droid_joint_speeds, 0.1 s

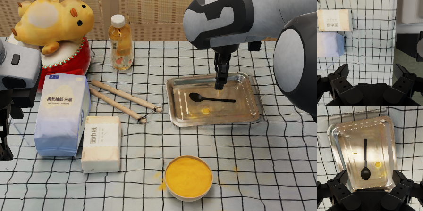R joints -6 27 13 -107 -7 133 61, 636 -195 126, 0 1 -100, -99 11 0, 84. L joints -1 -41 -1 -154 -1 113 44, 328 239 300, -1 0 -100, -100 1 1, 85. Camera -92 -12 884, 64 -2 -77, -3 -100 0

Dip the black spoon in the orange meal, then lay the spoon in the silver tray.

[0.00, 0.00, 0.00, 0.00, 0.00, 0.00, 0.00, 0.00, 0.00, 0.00, 0.00, 0.00, 0.00, 0.00, 0.00, 0.00]
